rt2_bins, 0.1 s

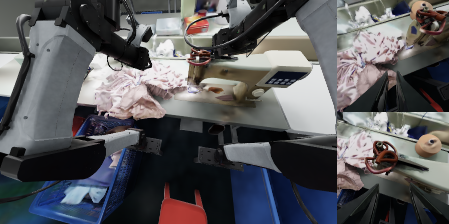R 326 -108 340, 60 17 -78, 32 -95 4, 64. L 275 171 317, 61 -22 -76, -34 -94 0, 19. Camera -58 2 558, 45 15 -88, 18 -98 -8

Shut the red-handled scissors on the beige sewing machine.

0 128 127 129 128 127 127 91 128 128 128 128 128 128 206
